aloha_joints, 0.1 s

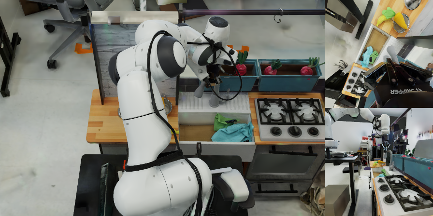R joints 23 50 -41 -100 46 133 17, 636 -152 198, 1 2 -100, 85 53 2, 0. Camera -485 -23 1508, 60 3 -80, 5 -100 0
[0.402, 0.876, -0.724, -1.744, 0.796, 2.329, 0.300, 0.00]

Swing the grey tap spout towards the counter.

[0.434, 0.903, -0.752, -1.719, 0.794, 2.310, 0.460, 0.00]
